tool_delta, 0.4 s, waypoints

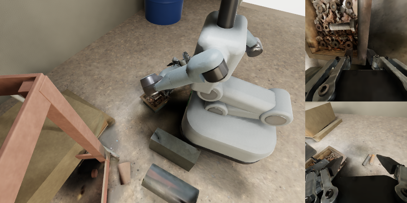R 117 927 979, -79 58 19, 22 -2 98, 101. L 123 1084 793, -17 98 -11, 71 20 67, 35. Camera 1158, 0 82 57, 100 0 0

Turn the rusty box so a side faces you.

L501506495498500500465
